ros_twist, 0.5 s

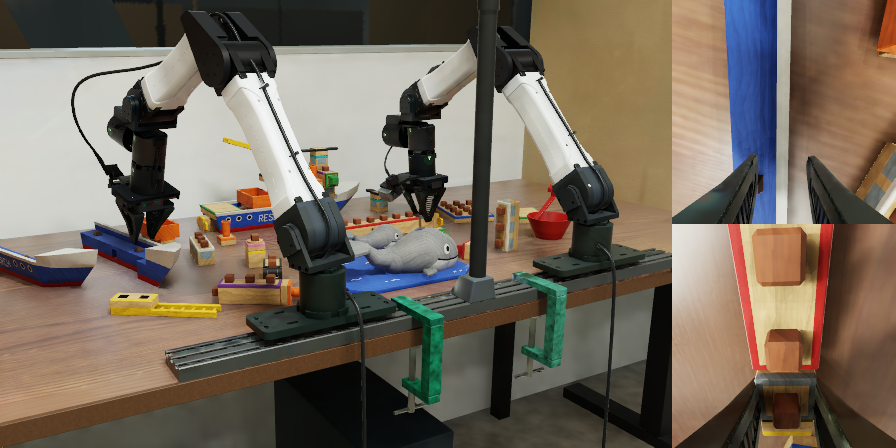R 423 -211 31, -2 -6 -100, 100 1 -2, 31. L 460 381 57, 25 7 -96, 28 -96 0, 32. Camera -784 651 379, 86 -46 -24, -47 -88 0

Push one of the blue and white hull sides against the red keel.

right_twist: {linear: {x: 0.000, y: 0.000, z: -0.001}, angular: {x: 0.00, y: 0.00, z: 0.00}}
right_gripper: {position: 0.020}
left_twist: {linear: {x: 0.003, y: 0.001, z: -0.009}, angular: {x: 0.00, y: 0.00, z: 0.00}}
left_gripper: {position: 0.031}
